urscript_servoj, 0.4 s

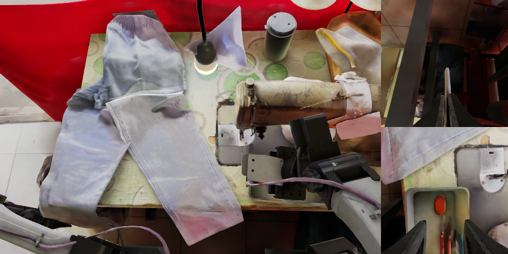R joints 15 61 33 -43 -17 -71, 193 -119 135, 23 36 -90, 97 -6 22, 33. L joints 71 172 99 -58 10 -17, 109 452 -171, -5 -66 -75, 100 0 -7, 4. Camera -2 3 859, 39 7 -92, 3 -100 -6
servoj([0.2570, 1.0606, 0.5747, -0.7551, -0.2970, -1.2458]) # right
rq_move(161) # right
servoj([1.2440, 2.9957, 1.7281, -1.0146, 0.1662, -0.3002]) # left
rq_move(245) # left

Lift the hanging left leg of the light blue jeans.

servoj([1.2224, 2.7549, 1.6349, -1.2097, 0.0527, -0.4271]) # left
rq_move(255) # left
